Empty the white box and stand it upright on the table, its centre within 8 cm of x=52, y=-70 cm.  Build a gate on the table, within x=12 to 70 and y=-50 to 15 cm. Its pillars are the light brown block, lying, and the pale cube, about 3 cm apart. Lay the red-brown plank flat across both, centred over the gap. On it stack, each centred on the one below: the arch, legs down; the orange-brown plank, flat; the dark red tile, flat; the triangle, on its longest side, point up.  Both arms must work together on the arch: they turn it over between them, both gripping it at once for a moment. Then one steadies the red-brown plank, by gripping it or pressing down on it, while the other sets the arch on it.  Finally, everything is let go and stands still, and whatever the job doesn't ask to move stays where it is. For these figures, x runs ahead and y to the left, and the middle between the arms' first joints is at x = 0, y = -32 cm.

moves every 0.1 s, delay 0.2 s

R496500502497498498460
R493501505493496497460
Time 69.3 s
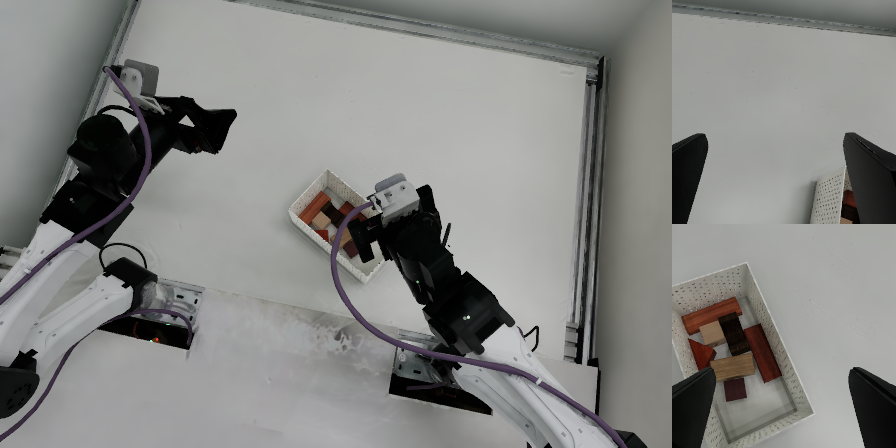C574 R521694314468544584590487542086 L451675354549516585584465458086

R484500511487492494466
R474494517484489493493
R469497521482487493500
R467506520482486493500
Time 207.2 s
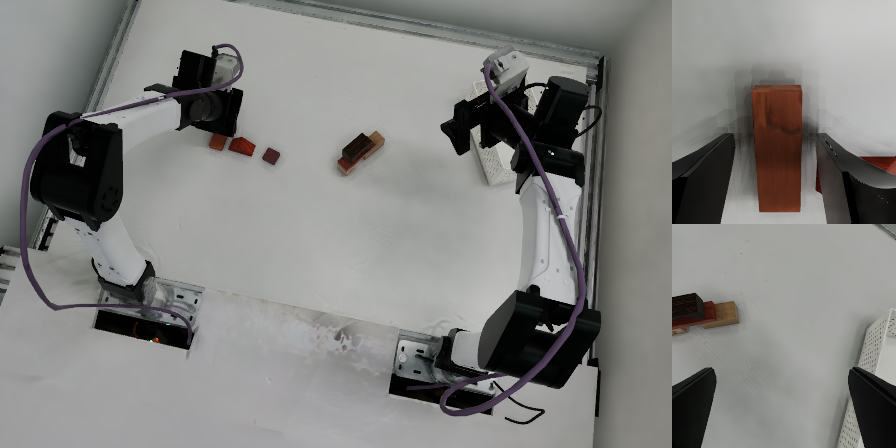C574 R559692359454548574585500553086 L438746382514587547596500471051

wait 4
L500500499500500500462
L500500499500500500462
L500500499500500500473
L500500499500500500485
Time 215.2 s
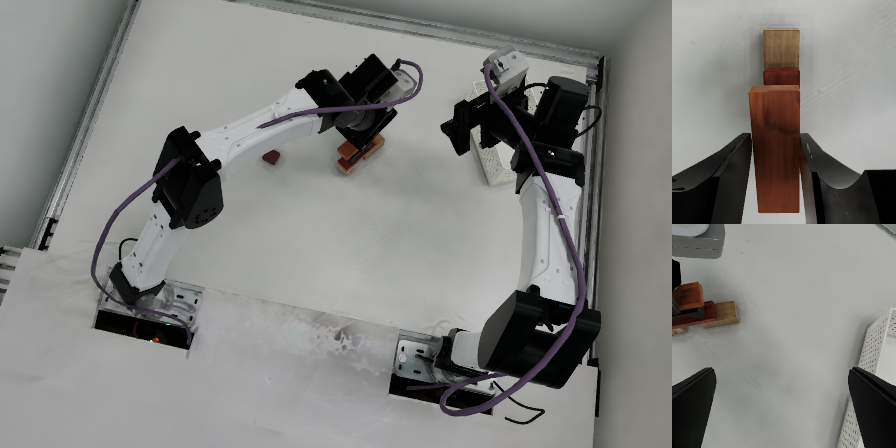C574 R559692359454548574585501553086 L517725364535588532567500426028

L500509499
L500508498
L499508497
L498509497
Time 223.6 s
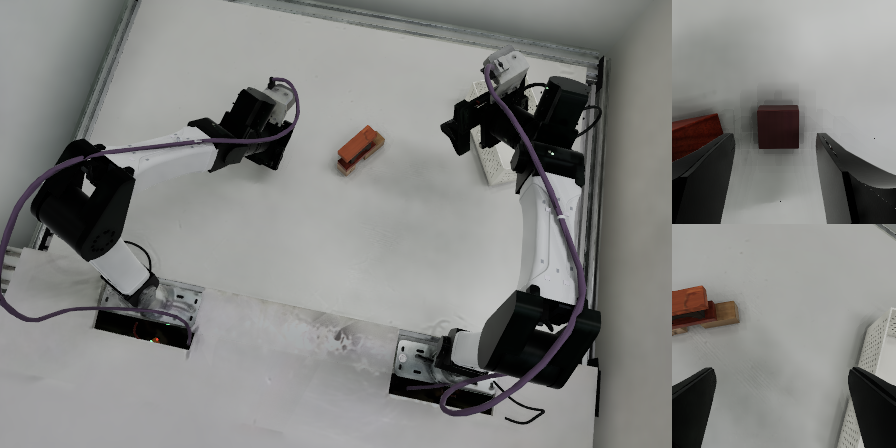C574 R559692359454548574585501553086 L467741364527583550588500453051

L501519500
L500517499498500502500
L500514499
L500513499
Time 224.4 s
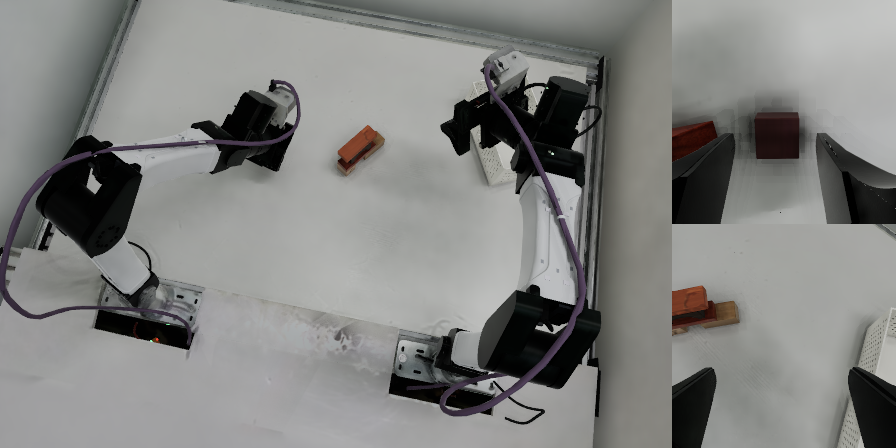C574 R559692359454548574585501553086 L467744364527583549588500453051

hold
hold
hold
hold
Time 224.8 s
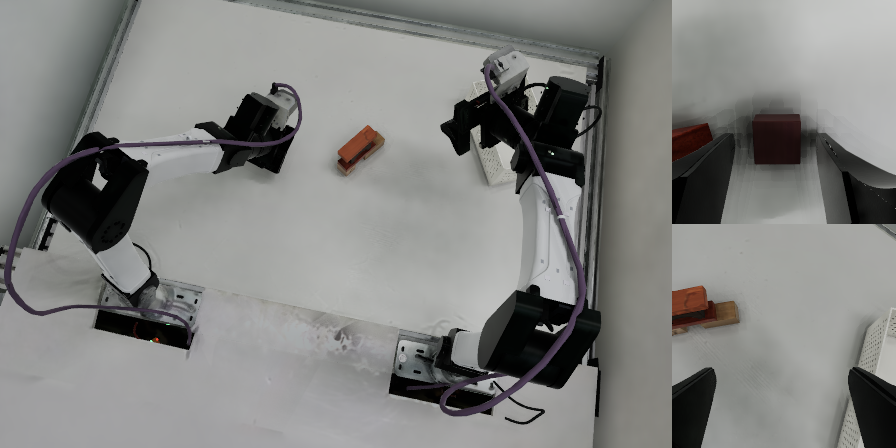C574 R559692359454548574585501553086 L467746364526584549588500453051

L500500500500500500462
L500500500500500500462
L500500500500500500473
L500500500500500500485
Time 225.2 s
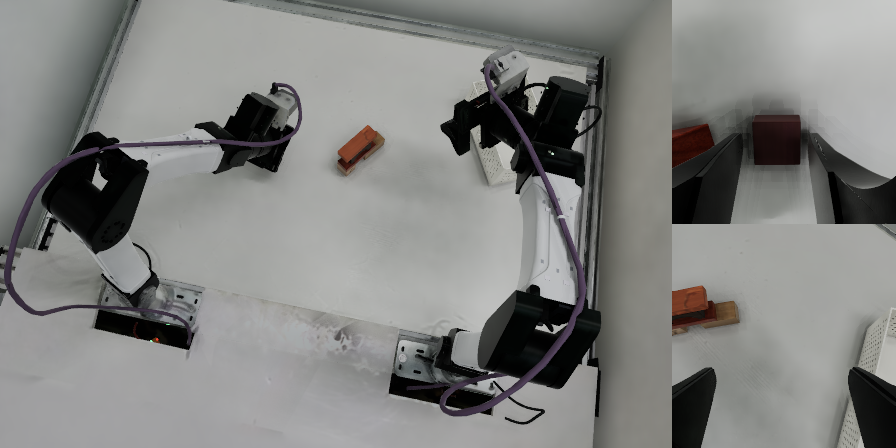C574 R559692359454548574585501553086 L467746364526583549588500453034

L500500500500500500485
L500500500500500500485
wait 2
L500488500
L500477500
L502453500
L504430500
L518413503502504498490
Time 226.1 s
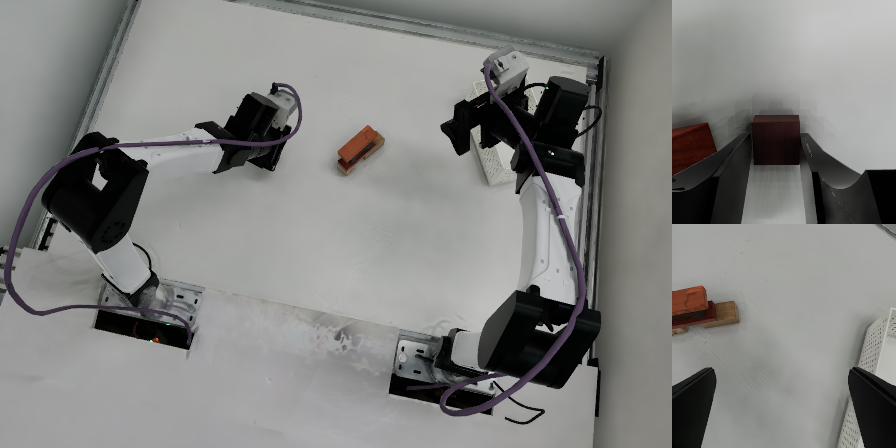C574 R559692359454548574585501553086 L466745363524585547588501453029

L516429503503503498490
L521438495500506500490
L524460486497508503490
L533464487496509503490
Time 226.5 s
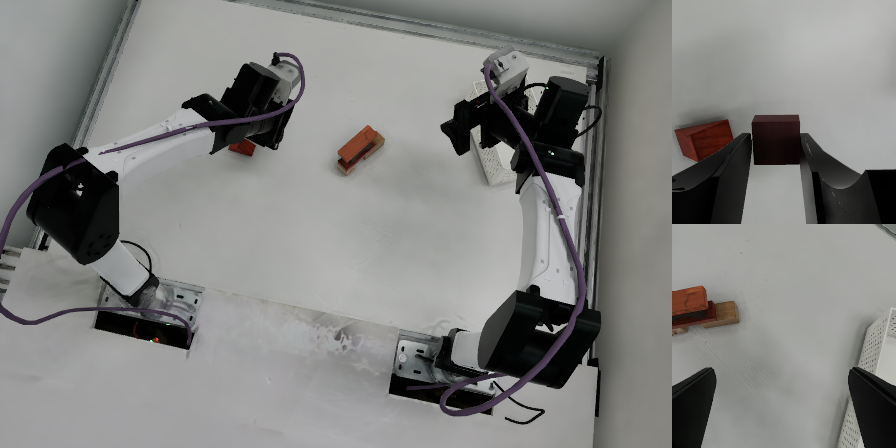C574 R559692359454548574585501553086 L472724367529581551587499451029

L540470491498509502490
L530483491497507503490
L529493490497507504490
L533495491497507503490
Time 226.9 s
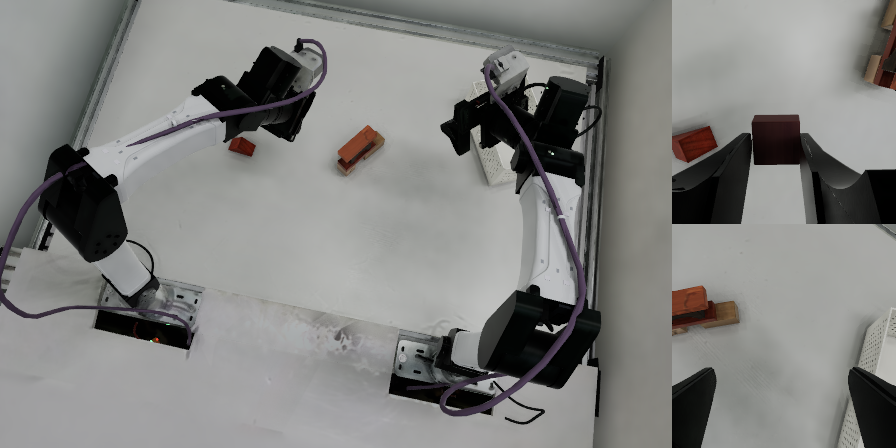C574 R559692359454548574585501553086 L484714366533582547583499443029

L542494494499508502490
L535493495500507501490
L534493494500507500490
L533492495500507500490
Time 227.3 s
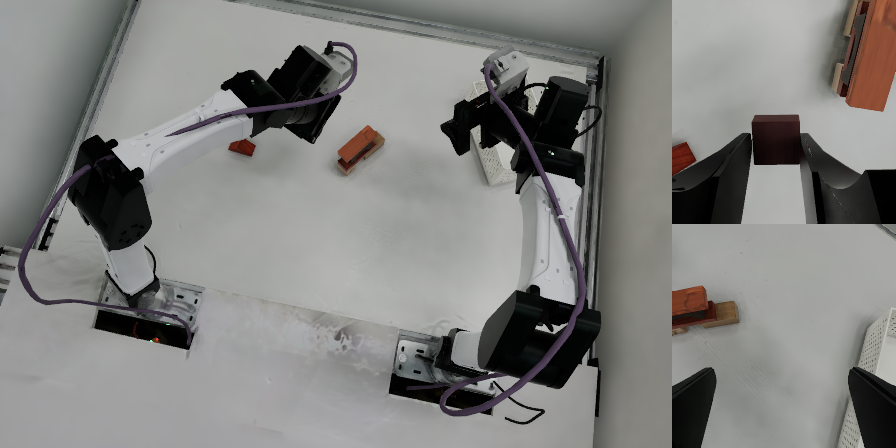C574 R559692359454548574585501553086 L495715364534583543578500438029

L537490497500508500490
L536491496500508500490
L528497493499507501490
L520500493499507501490
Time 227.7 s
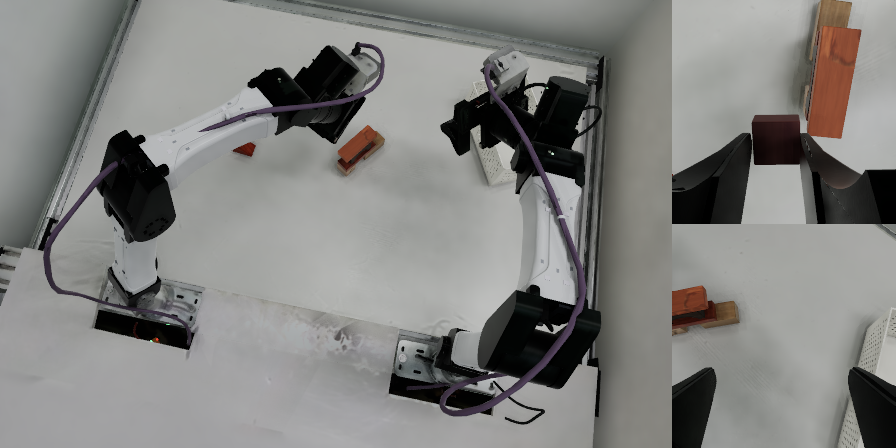C574 R559692359454548574585501553086 L504715365537583542575500434029

L516501493500507501490
L514500494500506501490
L515497495500506500490
L515495496501506499490
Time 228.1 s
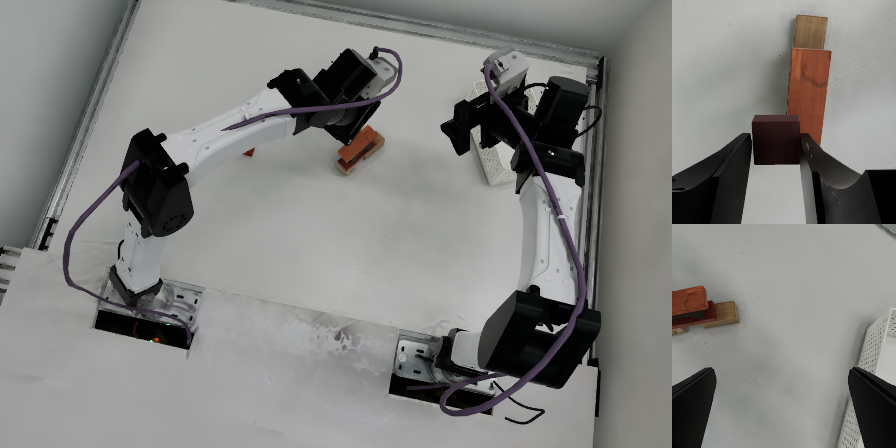C574 R559692359454548574585501553086 L510718364537584540573500432029

L514495495501507499490
L512495495501506499490
L512495495501506499490
L512496496501506499490
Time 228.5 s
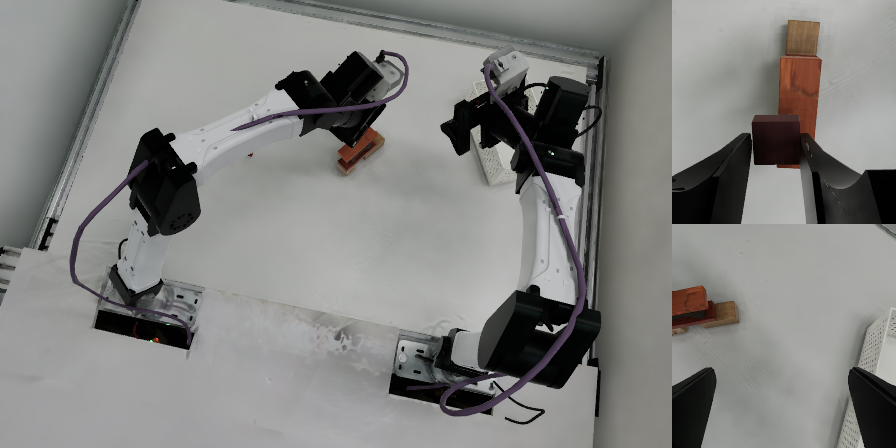C574 R559692359454548574585501553086 L512719364537584539572501430029

L511494497501505498490
L510491497501505498490
L510489497501505497490
L510489498502504497490
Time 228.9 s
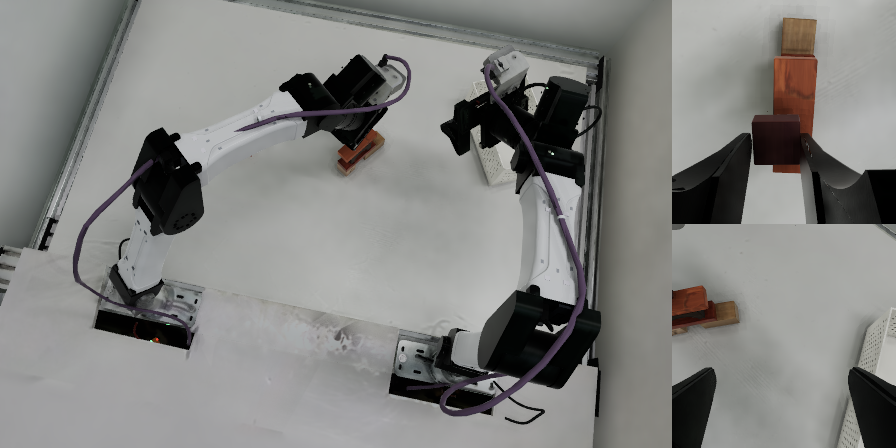C574 R559692359454548574585501553086 L512721363536585538571501430029

L510489498502504497490
L510489498502504497490
L509489498501504498490
L507491499501503498490
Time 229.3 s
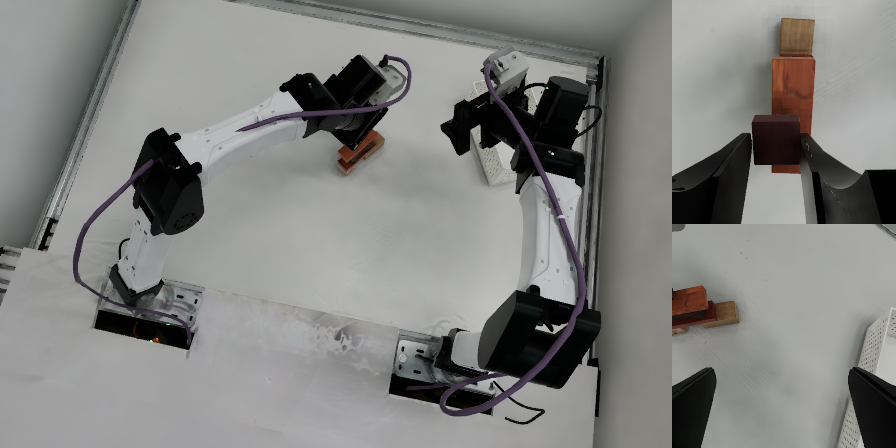C574 R559692359454548574585501553086 L513720363537585538570501429029

L503496499
L498503498
L497505498
L497505498
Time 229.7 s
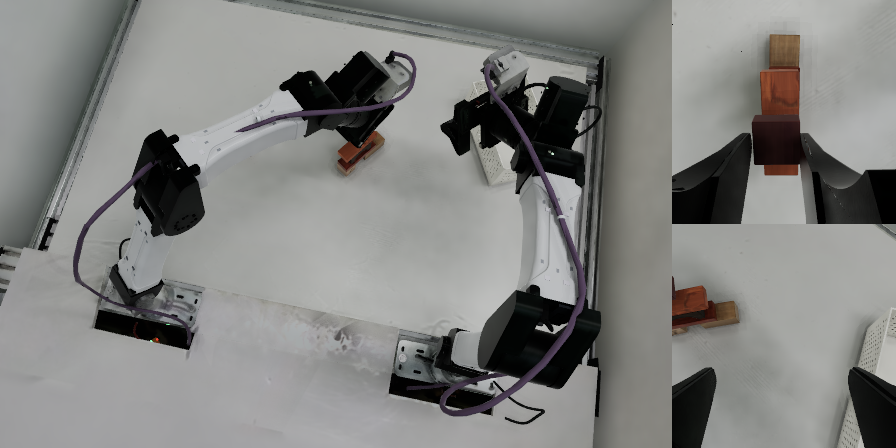C574 R559692359454548574585501553086 L516717363541583538568500427029

L497505498
L497505498
L497505498
L497505498
L497504498
L497505498
L497504499
L498503499
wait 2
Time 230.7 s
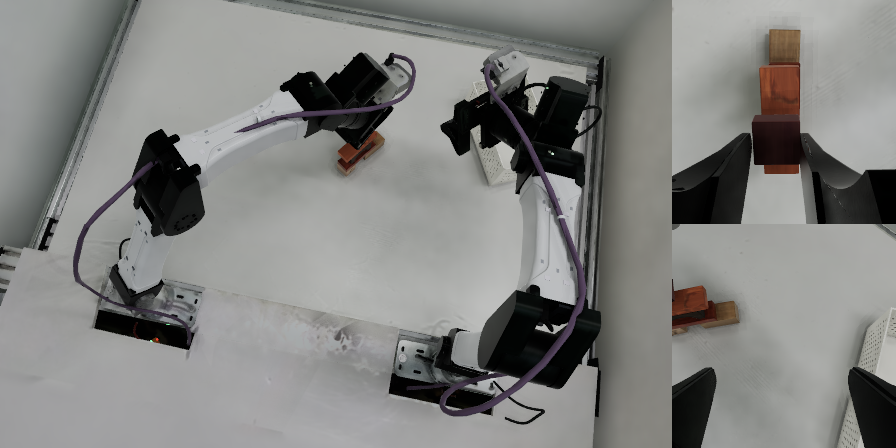C574 R559692359454548574585501553086 L515718363540584537568500427029

hold
L500504500
L501508499
L501510499501500499490
L504508501
L507504503503501496490
L509499504503500495490
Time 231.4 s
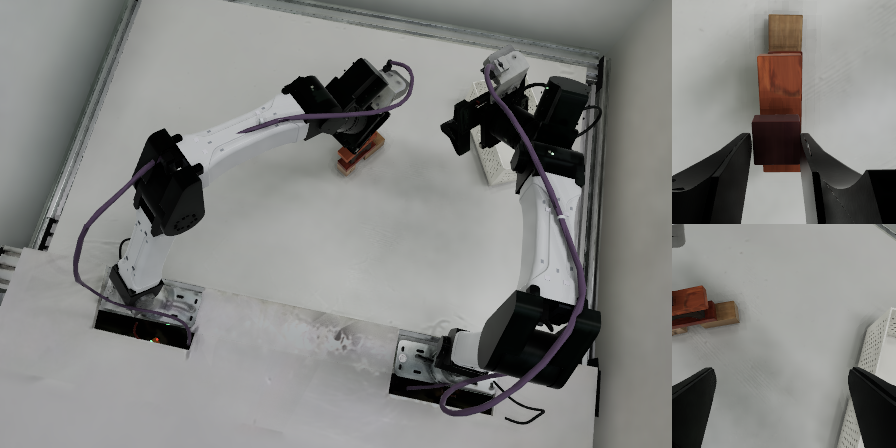C574 R559692359454548574585501553086 L513723361537586535568501426029

L507498504503500496490
L504499502502500497490
L502500501
hold
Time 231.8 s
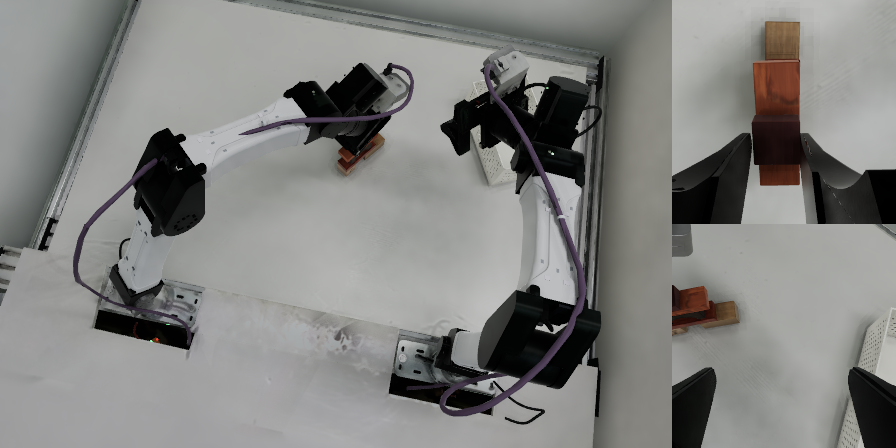C574 R559692359454548574585501553086 L515724362540584537568500426029

hold
hold
hold
L500500499500500500523
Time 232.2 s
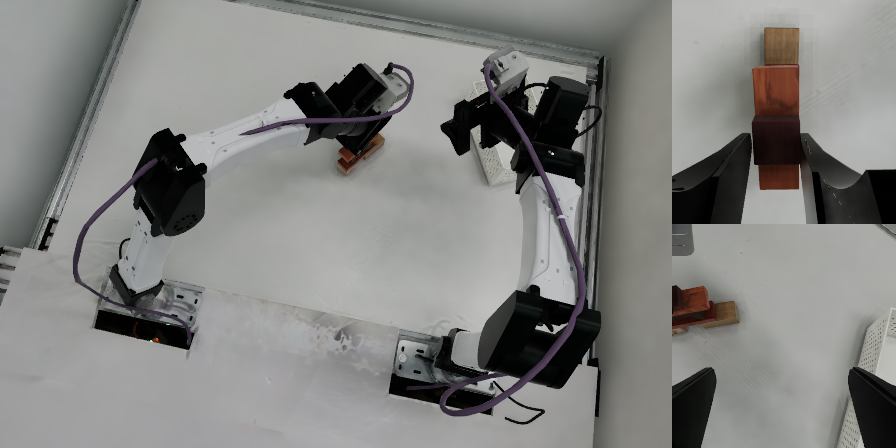C574 R559692359454548574585501553086 L515724362540584537568500426029

L500500499500500500523
L500499499501500500520
L501498500
L502496501
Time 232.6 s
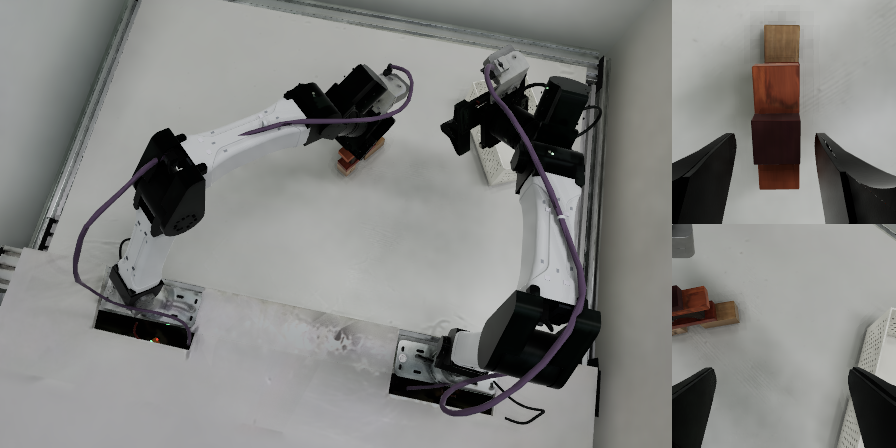C574 R559692359454548574585501553086 L515725362540584537568500426050

L503494502
L503493503
L502493503
L502494503
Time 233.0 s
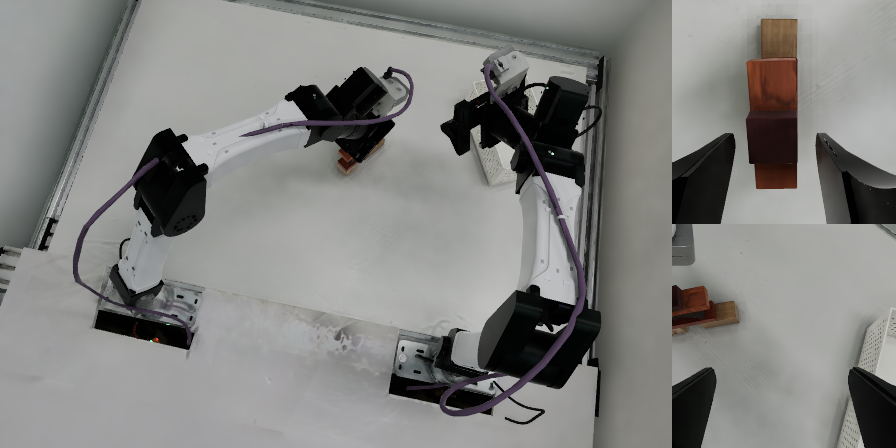C574 R559692359454548574585501553086 L514726361539584536567500426050

L502482503
L502470502
L501452502
L500438502
L486451500500506500500
